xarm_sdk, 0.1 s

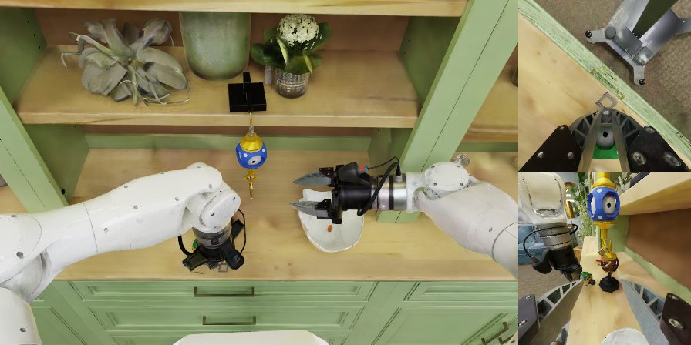R 533 -117 203, 20 94 -27, 98 -21 -1, 60. L 449 65 65, 9 -2 -100, -65 76 -8, 14. Camera 2 2 909, 65 -4 -76, -3 -100 2
right.set_servo_cartesian([532.7, -116.8, 203.0, -178.6, -74.6, 76.4])
right.set_gripper_position(588)
left.set_servo_cartesian([449.3, 64.8, 64.7, -175.5, 3.2, -139.4])
left.set_gripper_position(135)

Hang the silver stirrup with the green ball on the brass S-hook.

right.set_servo_cartesian([531.0, -125.0, 201.8, -178.9, -74.9, 76.3])
right.set_gripper_position(593)
left.set_servo_cartesian([455.5, 62.8, 76.1, -173.9, -1.9, -131.0])
left.set_gripper_position(0)
